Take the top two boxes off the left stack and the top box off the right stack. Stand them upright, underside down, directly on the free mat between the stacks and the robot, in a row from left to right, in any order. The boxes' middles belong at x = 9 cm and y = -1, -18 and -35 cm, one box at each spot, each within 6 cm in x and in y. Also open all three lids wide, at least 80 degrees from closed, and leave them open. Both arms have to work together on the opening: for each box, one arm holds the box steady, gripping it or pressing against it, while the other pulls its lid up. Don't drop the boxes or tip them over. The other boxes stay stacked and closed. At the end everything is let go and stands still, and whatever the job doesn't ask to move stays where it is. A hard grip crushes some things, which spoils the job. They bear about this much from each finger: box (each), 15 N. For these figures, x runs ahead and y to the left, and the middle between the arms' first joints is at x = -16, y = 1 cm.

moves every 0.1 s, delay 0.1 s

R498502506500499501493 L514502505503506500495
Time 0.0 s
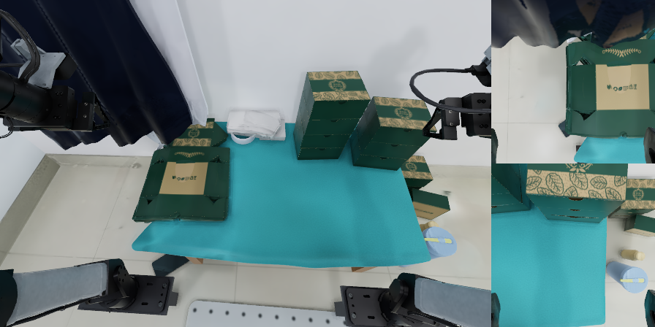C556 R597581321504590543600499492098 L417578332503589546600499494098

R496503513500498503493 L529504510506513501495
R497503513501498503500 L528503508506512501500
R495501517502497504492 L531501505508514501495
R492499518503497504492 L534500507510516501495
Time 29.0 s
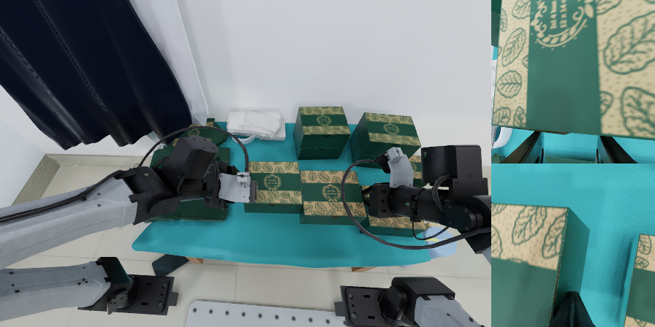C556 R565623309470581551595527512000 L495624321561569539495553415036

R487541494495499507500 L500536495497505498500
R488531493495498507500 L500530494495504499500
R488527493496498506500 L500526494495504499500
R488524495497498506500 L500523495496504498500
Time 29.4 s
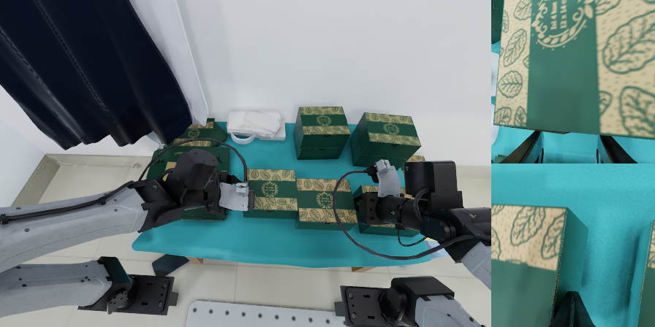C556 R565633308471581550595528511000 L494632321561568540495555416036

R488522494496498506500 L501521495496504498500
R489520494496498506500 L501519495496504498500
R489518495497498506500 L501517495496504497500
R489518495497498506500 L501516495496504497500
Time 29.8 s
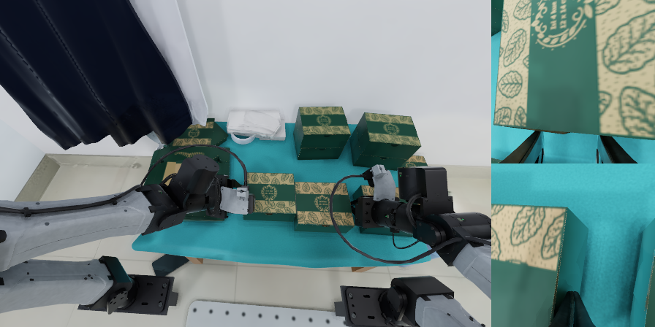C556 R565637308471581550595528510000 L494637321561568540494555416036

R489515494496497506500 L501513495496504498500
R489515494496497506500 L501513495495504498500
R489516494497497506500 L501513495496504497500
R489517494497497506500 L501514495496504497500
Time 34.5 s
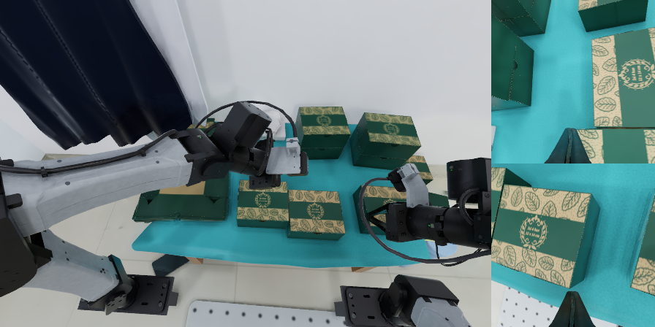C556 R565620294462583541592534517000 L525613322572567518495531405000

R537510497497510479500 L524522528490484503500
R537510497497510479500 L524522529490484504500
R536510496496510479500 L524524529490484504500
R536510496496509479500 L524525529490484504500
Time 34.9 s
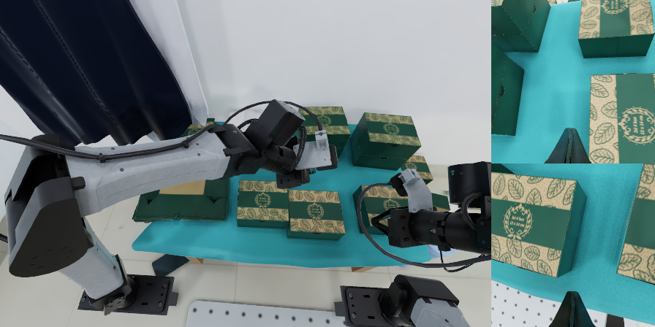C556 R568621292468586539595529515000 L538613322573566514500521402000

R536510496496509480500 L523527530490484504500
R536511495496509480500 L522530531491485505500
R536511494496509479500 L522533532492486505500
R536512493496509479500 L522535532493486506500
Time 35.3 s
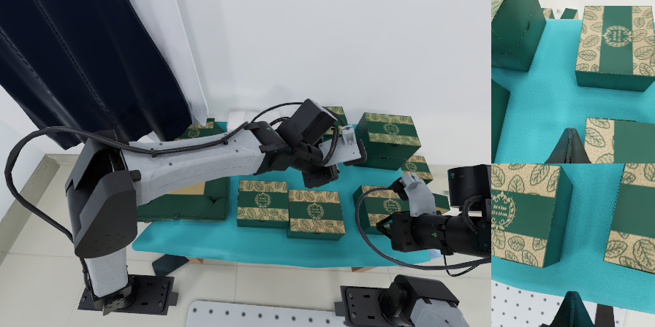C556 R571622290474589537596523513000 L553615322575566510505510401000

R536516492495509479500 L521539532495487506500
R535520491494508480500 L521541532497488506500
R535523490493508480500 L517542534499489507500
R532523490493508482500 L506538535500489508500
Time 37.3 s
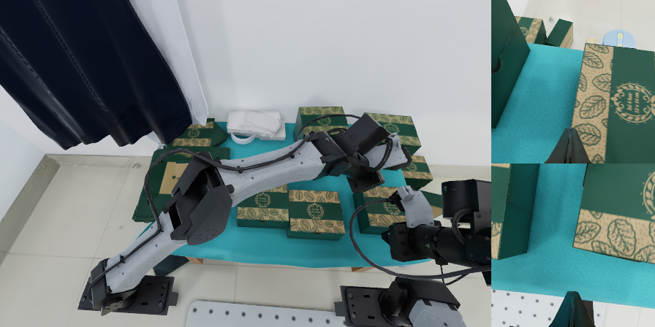C556 R577631287486593535599511510000 L582627323575566507508501400000

R520507497496506489500 L484528529502491507500
R517505497497504491500 L486519525502492506500
R513504497498503493500 L489511517501495504500
R509502498498502495500 L494507508501498502500
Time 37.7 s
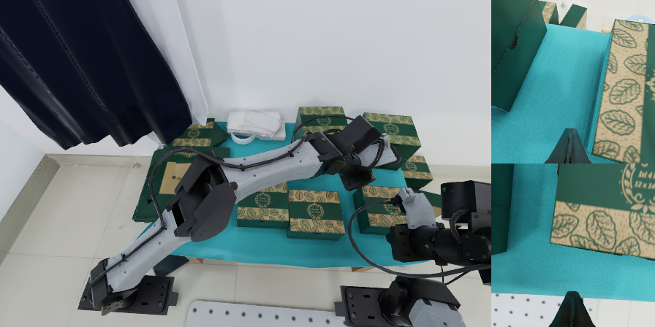C556 R580633286493594533600505506000 L579633329571570513515504401000

R505501499499501496500 L499503501
R503500500 L500503498
L500502497
L500502497
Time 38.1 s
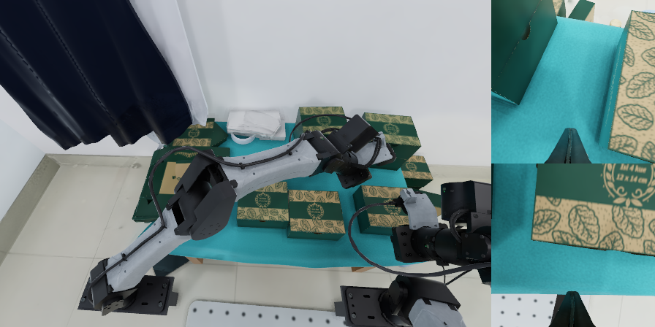C556 R583633285498595532600500504000 L578634331569570515517504401000

L501500498
L501497498
L501497499
L501497498
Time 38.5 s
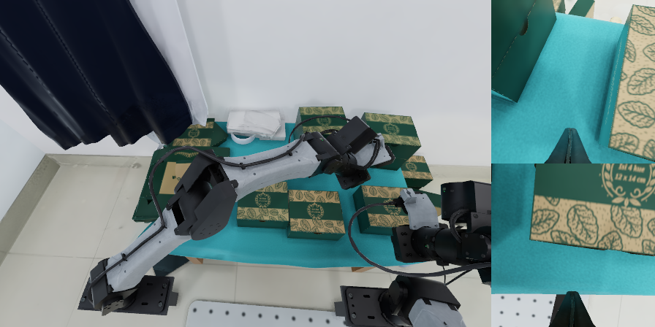C556 R583633285498595532600500504000 L577635331569571515517504401000

L501497498
L501497499
R498510504 L510500502501494497500
R499521507 L519503504502488494500
R499520503 L516506505501488495500
R499518503497500501500 L509517498499491499500
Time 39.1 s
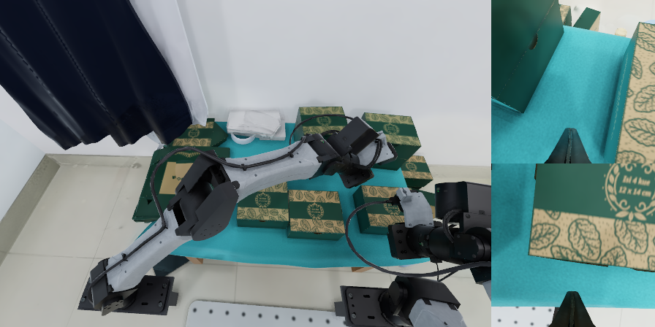C556 R583636288498594534600500505000 L580634332572567519521506402000

R500513508 L504517497499494499500
R500514507 L501517497499496499500
R499512504 L498519496498497502500
R500507504 L499511494498497501500
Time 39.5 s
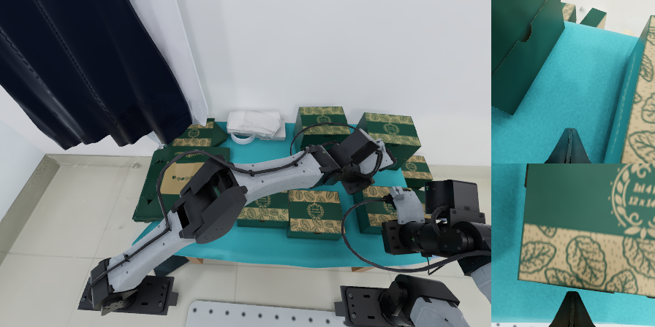C556 R583640291498594533600501505000 L582640332572566522525506403000

R500504505 L501505494
R501503506 L500506493
R501501507 L501502494
R502500508 L501499494
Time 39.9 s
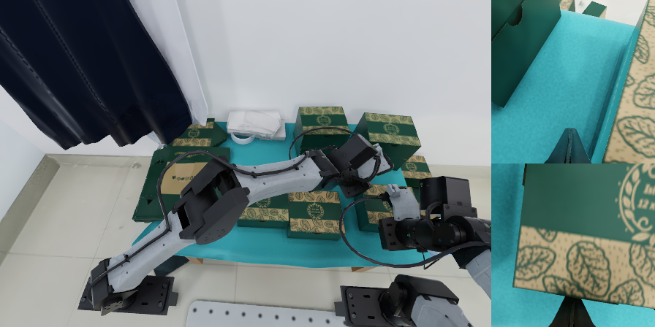C556 R583642293497595532600501505000 L581643331571567522525505403000

R502498509 L501497494
R502497509 L501497494
R501495508 L501496493
R501493507503500499500 L501496492
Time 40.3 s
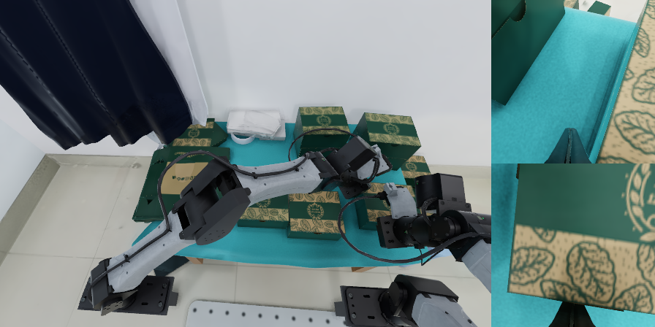C556 R583644294497595530600502505000 L581644331571567524527506404000

R501493507503500499500 L501496492
R501493507503500499500 L501496491
R502493507503500499500 L502495491
R501493507503500500500 L502495492
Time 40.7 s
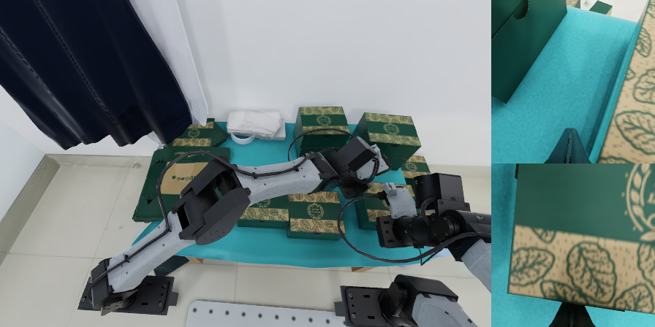C556 R583644294497596529600502505000 L581644331570567525529506404000

R501493507503500500500 L503495492
R501493507 L503495492
R501493506 L503495492
R500494505 L504496492499503499500
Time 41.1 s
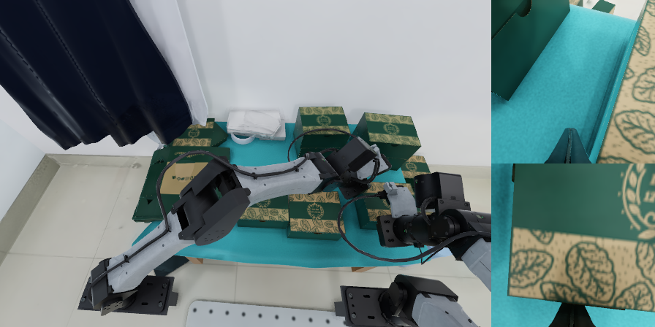C556 R583643294498596530600500504000 L580644331569567526530506405000

R500496504 L504496492499503499500
R499497503 L505496492499503499500
R498498502 L505496492499503499500
R498498502 L505496492499503499500
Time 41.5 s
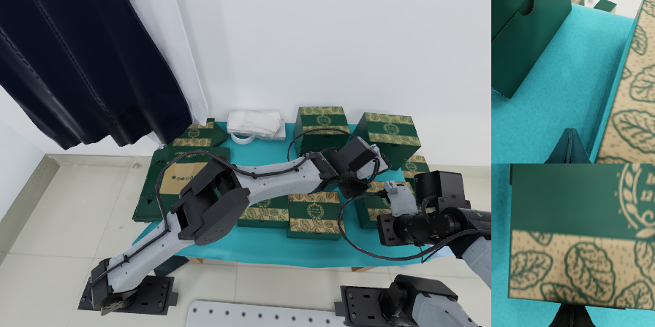C556 R584643294499596529600500504000 L580644332569567527531506405000

R498498502 L505496493499503498500
R498498502 L505497493499503498500
R498498502 L505497493499503498500
R498498502 L505497493499503498500
R498498502 L505497494499503499500
R498498502 L504497494499503499500
R498498502 L504497494500503498500
R498499502 L504498494500503498500
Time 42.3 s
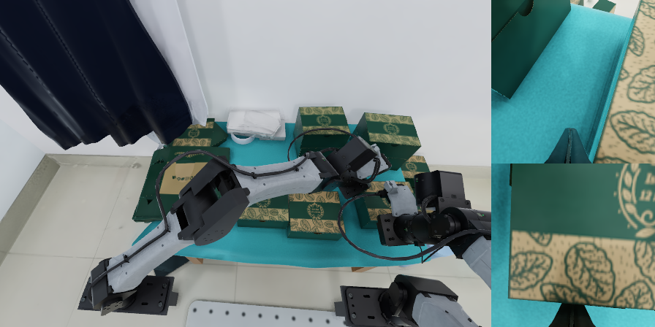C556 R584643295499596529600500504000 L580643331569568526530506405000

R499499502 L503499494
R499499501 L503499494
R498499501 L503499494
R498499502 L503499495
R498499501 L503499495
R498499501 L503499495
R498499501 L503499494
R498499501 L503499494
R498499501 L503499495
R498499501 L503500495
R498497501 L503500494
R498496501 L502502495
R498494502 L502502495
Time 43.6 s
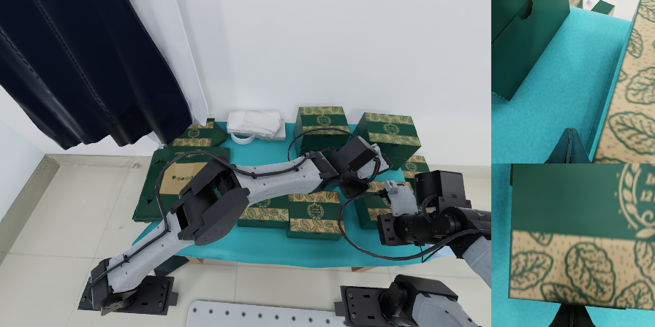C556 R584643295499596529600500504000 L580643331570567526530506405000

R499493502 L502502495
R499491502 L501503494
R498489502 L501503495
R498486503 L501503495
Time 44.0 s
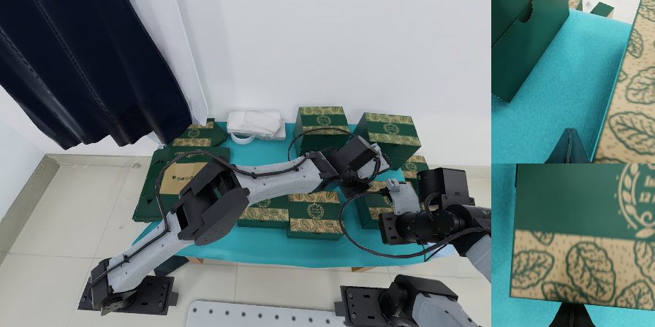C556 R584641295498596529600500504000 L581643331570566526530506405000

R498484503 L501503495
R499483503 L501503496
R499482504 L501503497
R499481506 L501503498
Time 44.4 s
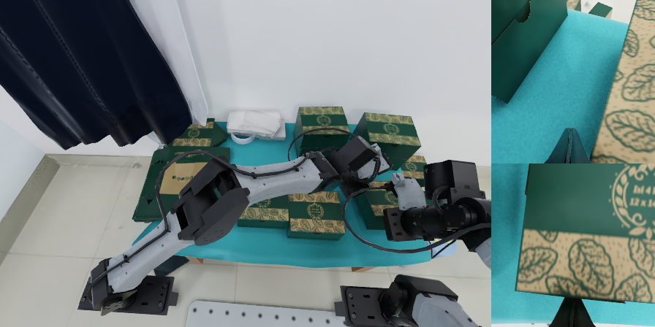C556 R584635295499595530600500504000 L581643331570566525529505405000

R498482506 L501502499
R498483506 L501502499
R498489504 L501502500
R499495501497500501500 L501502502
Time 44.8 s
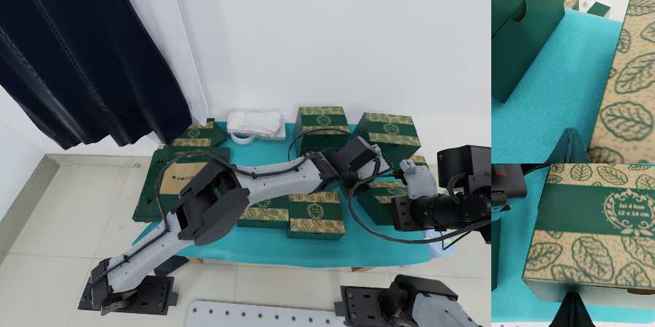C556 R584625299499594535600499504000 L581643330571567524528505404000

R498500498495500501500 L500501503
R498503496494500501500 L500501505
R498506495493500501500 L500500508
R498508494493500501500 L499500511
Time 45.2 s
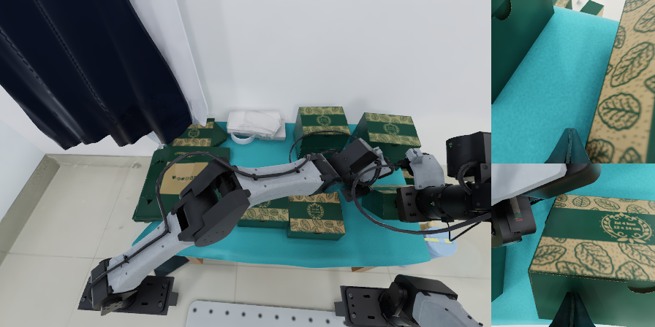C556 R584620302499593538600499505000 L582643327571567520525503403000

R499507494493500500500 L495500521503494501500
R501507492493501499500 L489501536504490502500
R501508490493501499500 L487503538504490502500
R501512488492501499500 L486509532504491503500
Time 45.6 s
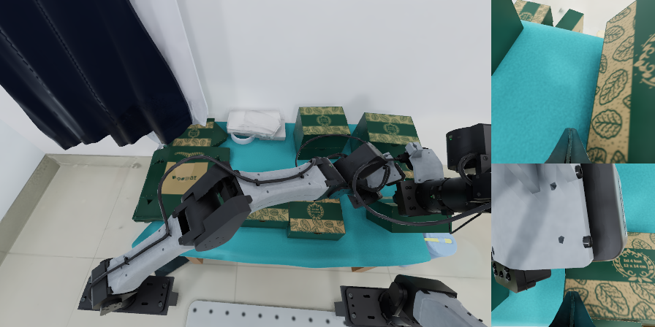C556 R584619304497593537600501505000 L585641321574565515519501402000

R502513487492501499500 L490512521503493504500
R502514487492501498500 L495512508502496504500
R502513487492501498500 L498511500501498503500
R503512489494501498500 L500508498
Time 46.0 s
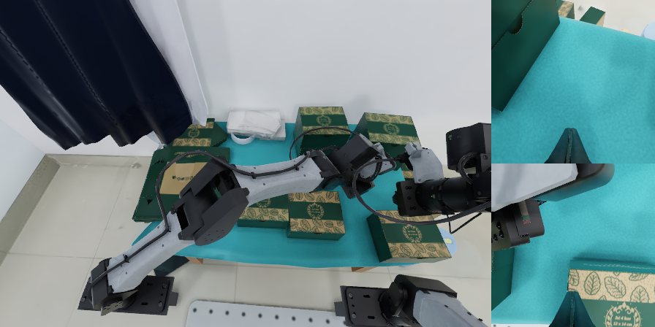C556 R583619304496593536600502506000 L582641330572566522526504404000

R503510492495501498500 L500504498
R502509493496501498500 L500502498
R502509494496501499500 L501502498
R501508495 L501502498
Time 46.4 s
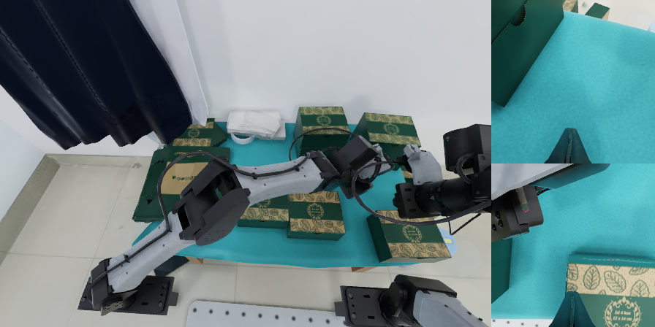C556 R584620302497594533600501505000 L582643331571566524528505404000

R500505497 L501501498
R500502498 L501499498
L501498498
L501498498
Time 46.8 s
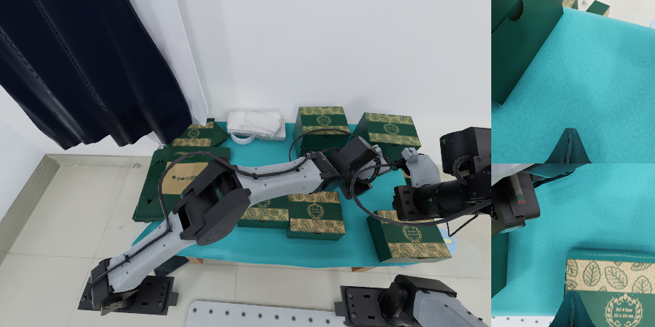C556 R584622301497595531600501505000 L581644330570567524528505404000

L501498498
L501498498
L501498498
R500499499 L500499500
R500498498 L499500502
R500495496 L499497505
R500492495 L499495508
R500487494 L496484513
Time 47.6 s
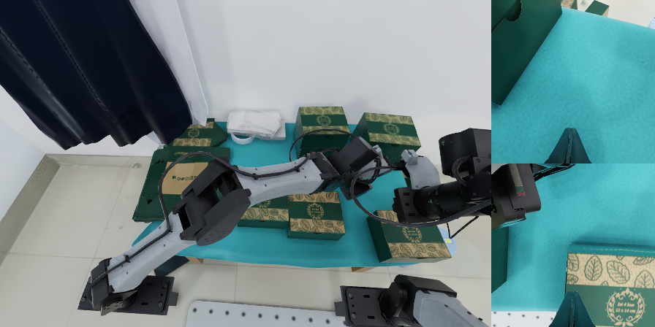C556 R583622299497596528600502505000 L581643330570567524528505404000

R500483494504500500500 L495475517
R504483495507498500500 L484470513
R509485498511496500500 L474466510
R511488498512495500500 L466462504
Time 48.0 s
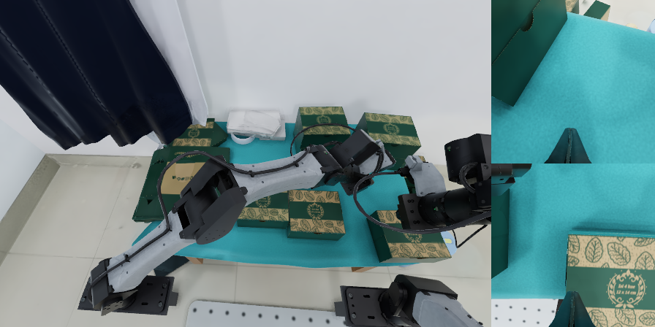C556 R583621295497596527600502504000 L581640332569568523527505404000

R510495496511492501500 L469455490501501495500
R509502495510490501500 L474456478502502494500
R508503496510488501500 L476467470501502496500
R508505499511487501500 L482478463501502497500
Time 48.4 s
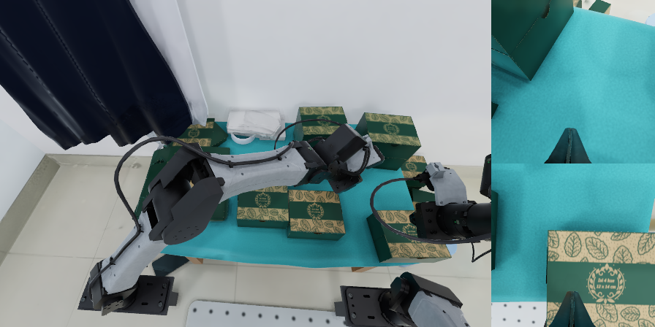C556 R590620292497593537600502503000 L570633329569568524528506404000

R509506501512486501500 L487484457501502498500
R509508501512486501500 L489484456
R510508502513485501500 L491483458501499497500
R510510504513485500500 L493482461502497496500
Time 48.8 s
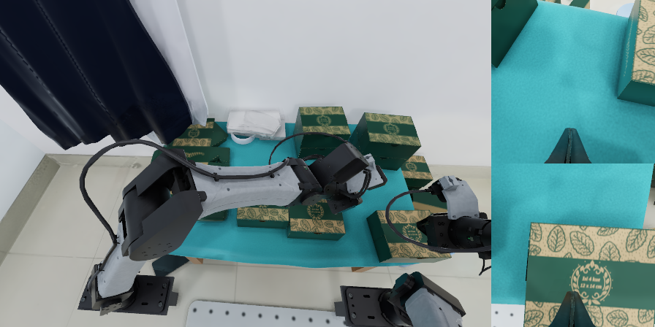C556 R595624290494590544600503507000 L566632314570568520522507403000

R510510505513486500500 L493484465502496496500
R505505505511488499500 L493486478501495497500
R505502505510489499500 L497490486500493497500
R506501506510491499500 L501492492500491496500
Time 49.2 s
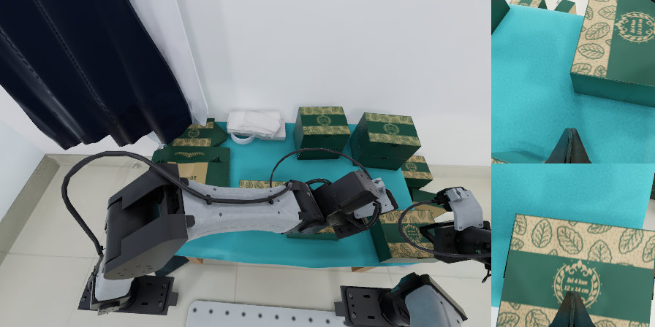C556 R598628289489586550599504514000 L566631302572567521521508403000

R507503505509492499500 L502494492500491496500
R505502504508493499500 L502498491500492497500
R504501504508494499500 L501501494500492498500
R504500505507495499500 L500504497500492498500
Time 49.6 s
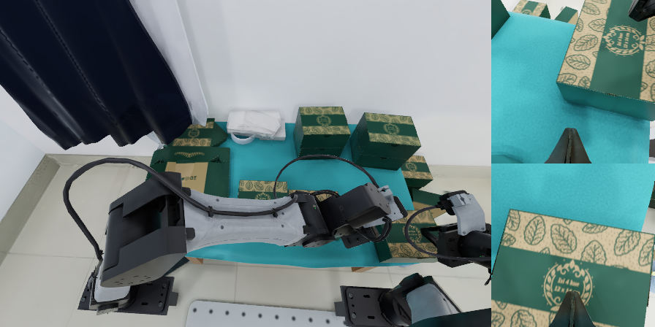C556 R600630289486584553598504519000 L569629297573564525525509404000

R504500505507496499500 L500506498499493499500
R504499504506496499500 L500509498499494500500
R504499504506497499500 L500511498499494500500
R504499504506497499500 L501509498499494500500
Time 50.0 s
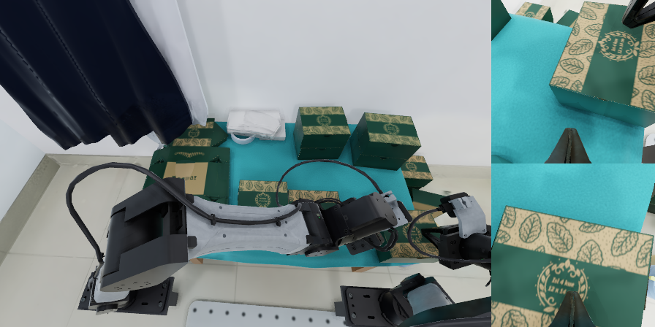C556 R601632289485583554597503522000 L570629295573563528529509405000

R503499504506498499500 L501505500499495499500
R502498504505498500500 L500502502499496499500
R502496504505498499500 L500500504499496499500
R502496504505499499500 L500499504499497499500
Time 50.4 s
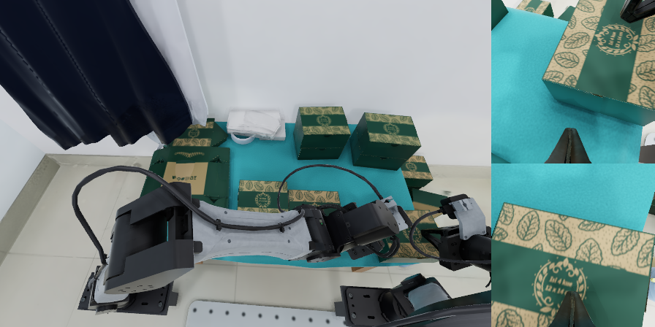C556 R601633289483582555597504523000 L570631294572563529531509405000

R502496504504499499500 L500499503499497499500
R502496504504499500500 L500499503499497499500
R502496504504499500500 L500499503
R502497503 L501499502
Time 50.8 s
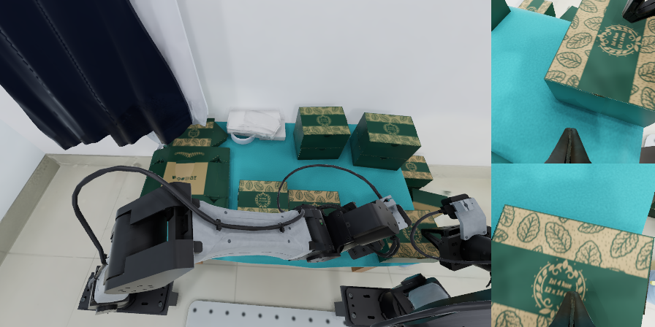C556 R601632289483581557597504524000 L570631294571563530532509406000

R501497502
R501498501
hold
hold
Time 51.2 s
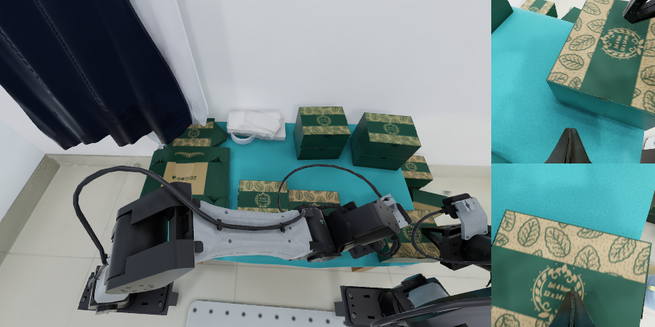C556 R601632290482579558597503525000 L570631295571563531534508406000

hold
R514501500496501505500 L504506499500506503514
R527502501493501511500 L508512497499511506509
R537501501491501514500 L511517494499516509514
R541500500491501513500 L512519493499519509507
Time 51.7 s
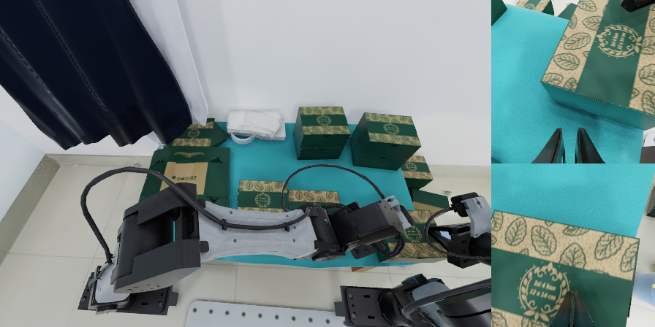C556 R606633290475579556596514523000 L572633294570566528530509405011

R539503499491500512500 L512517494498520509514
R538508498490500512500 L512516495498520509510
R520520497492499508500 L512514494498520508513
R506526497495499503500 L512513494498519506509
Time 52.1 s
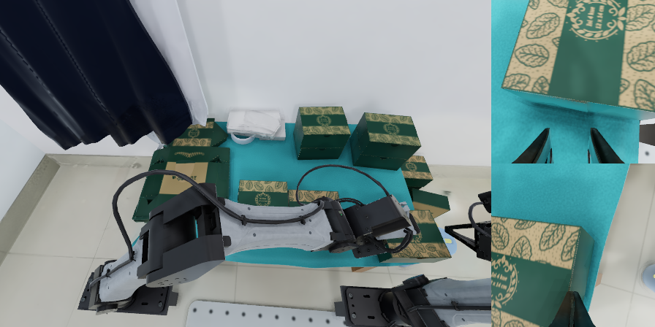C556 R618635291462578550592533519000 L575639292564575516513510401028

R497525496496499500500 L509510495498517504505
R487518495496499503500 L509506496499512502500
R484511495496499503500 L508502498499508501500
R484507496496499502500 L509500499499506500500
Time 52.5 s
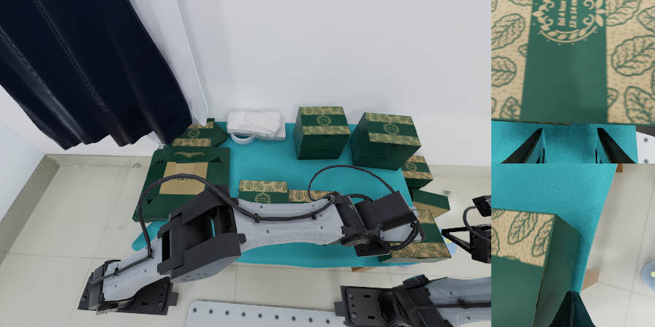C556 R619641291462578549592533519000 L579643291562578508501509400034

R484505496496499501500 L509500499499505499500
R488502497497499501500 L506501499499504500500
R489501497497499501500 L503501499499504500500
R488502497496499502500 L502501499499503499500
